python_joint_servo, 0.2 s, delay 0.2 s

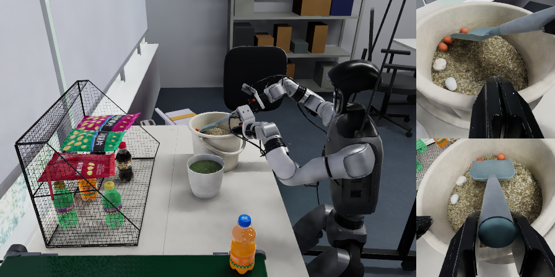R joints -27 -76 -17 1 106 62 -15, 341 -272 202, 83 22 -51, 6 -95 -31, 24. L joints -76 3 -34 13 -58 52 23, 350 -172 185, 60 -71 -38, -76 -65 1, 0. Camera 307 948 746, 11 -88 -47, -99 -12 0
right.servo_j([-0.463, -1.330, -0.298, 0.017, 1.852, 1.078, -0.261])
right.gripper.move(0.024)
left.servo_j([-1.331, 0.058, -0.596, 0.227, -1.011, 0.913, 0.402])
left.gripper.move(0.000)

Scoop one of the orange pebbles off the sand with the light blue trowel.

right.servo_j([-0.616, -1.269, -0.233, 0.110, 1.736, 1.155, -0.231])
right.gripper.move(0.000)
left.servo_j([-1.317, 0.062, -0.608, 0.232, -1.020, 0.935, 0.399])
